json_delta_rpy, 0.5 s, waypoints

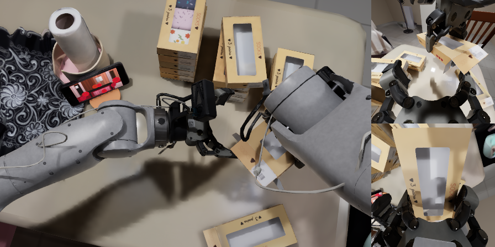R 408 -153 231, 12 -15 -98, -60 -80 5, 109. L 411 -57 232, 29 -95 -13, -95 -31 7, 120. Camera 227 14 884, 24 5 -97, 22 -98 0

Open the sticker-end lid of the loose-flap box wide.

{"right": {"position": {"x": 0.0, "y": 0.1, "z": -0.1}, "rotation": {"roll": -0.1, "pitch": 0.0, "yaw": 0.0}, "grip": 0.87}, "left": {"position": {"x": 2.0, "y": 6.9, "z": 27.1}, "rotation": {"roll": -0.1, "pitch": -0.1, "yaw": 0.2}, "grip": 1.00}}
